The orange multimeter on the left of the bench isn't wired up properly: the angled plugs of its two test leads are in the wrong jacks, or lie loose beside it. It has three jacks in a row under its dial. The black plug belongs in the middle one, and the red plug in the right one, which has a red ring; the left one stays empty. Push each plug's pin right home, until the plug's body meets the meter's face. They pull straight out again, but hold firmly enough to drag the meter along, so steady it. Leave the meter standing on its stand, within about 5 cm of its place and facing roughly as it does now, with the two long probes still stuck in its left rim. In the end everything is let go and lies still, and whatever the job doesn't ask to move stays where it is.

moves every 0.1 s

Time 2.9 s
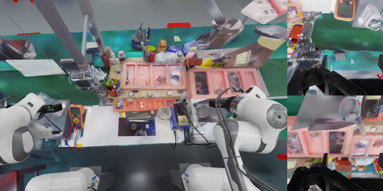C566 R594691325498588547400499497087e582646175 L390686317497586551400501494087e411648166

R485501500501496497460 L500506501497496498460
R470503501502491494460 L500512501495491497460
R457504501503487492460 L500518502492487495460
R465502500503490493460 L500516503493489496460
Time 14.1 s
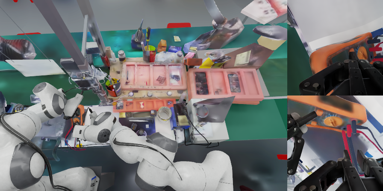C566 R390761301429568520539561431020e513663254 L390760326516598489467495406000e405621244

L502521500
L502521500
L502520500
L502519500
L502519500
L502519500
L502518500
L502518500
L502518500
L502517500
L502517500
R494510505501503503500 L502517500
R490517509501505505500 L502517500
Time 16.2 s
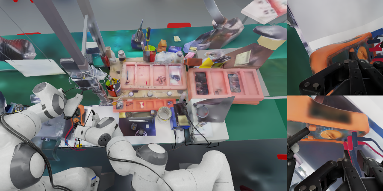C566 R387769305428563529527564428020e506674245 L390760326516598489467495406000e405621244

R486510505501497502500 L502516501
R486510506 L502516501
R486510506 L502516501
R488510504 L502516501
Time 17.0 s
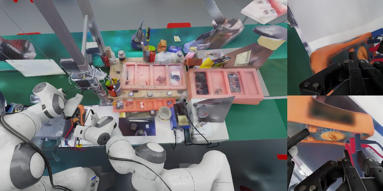C566 R385770307427562529527565429020e505678247 L390760326516598489467495406000e405621244

R492506500 L502516501
R493506501 L502516501
R495504500 L502516501
R497502500 L502516501
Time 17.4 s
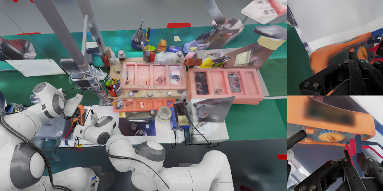C566 R383772307426561528527565429020e505680249 L390760326516598489467495406000e405621244

L502516501
R500499498 L502516501
R501498498 L502517501
R501499499 L502517501
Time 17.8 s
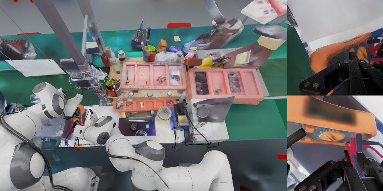C566 R382772307426561527528565429020e505680249 L390760326516598489467495406000e405621244

R502499499 L502517501
R502499500 L502517501
R502499500 L502517501
R502499500 L502517501
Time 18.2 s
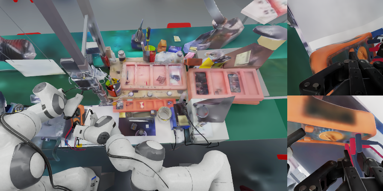C566 R383772307426561527528565429020e505680249 L390760326516598489467495406000e405621244

R502499500 L502517500
R502499500 L502517500
L502517500
R502499500 L502517500
L502517500
L502517500
L502517500
L502517500
R501499499500501499479 L502517500
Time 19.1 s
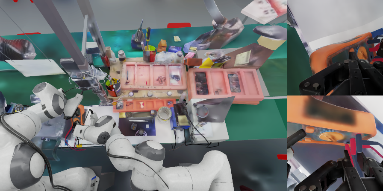C566 R383772307426561527527565429019e505680249 L390760326516598489467495406000e405621244

R501500499500501499479 L502517500
R501500499500501499481 L502517500
R500500500500501500491 L502517500
R500500500500501500492 L502518500
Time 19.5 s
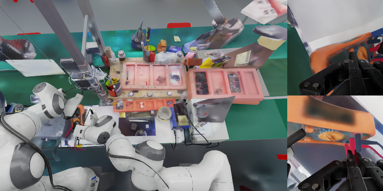C566 R383772307426562527527564429007e505680249 L390760326516598489467495406000e405621244

R500500500500501500492 L502519500
R500500500500501500492 L502520500
L502520500
L502520500
L502521500
L502521500
R499499499 L502521499
R498497497 L502521499
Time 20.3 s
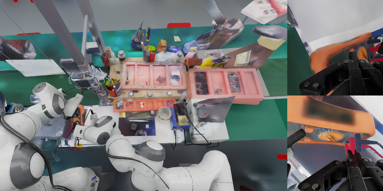C566 R383772307426562528527564428007e505680248 L390760326516598489467495406000e405621244

R498495496 L502521499
R498493494 L502521499
R498491492 L502521499
R498490491 L502521499
